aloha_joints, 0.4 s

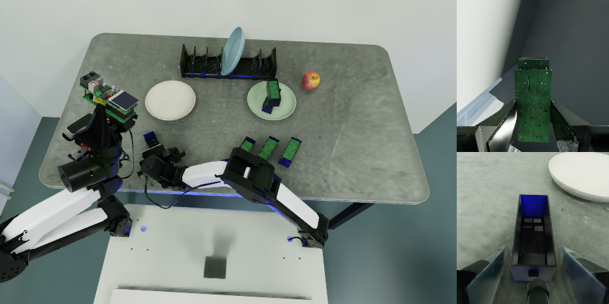R joints 75 136 88 9 37 24, 260 229 28, 74 43 -52, 51 -86 1, 60. L joints -44 36 24 79 3 -69, 112 194 508, 27 -30 92, -87 34 37, 35. Camera -187 -29 920, 47 1 -89, 5 -100 2
[-0.774, 0.634, 0.423, 1.387, 0.049, -1.198, 0.39, 1.306, 2.379, 1.541, 0.164, 0.643, 0.428, 0.68]

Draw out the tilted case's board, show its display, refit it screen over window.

[-0.310, 0.402, 0.328, 0.989, 0.329, -1.435, 0.00, 1.322, 2.303, 1.519, 0.098, 0.656, 0.441, 0.73]
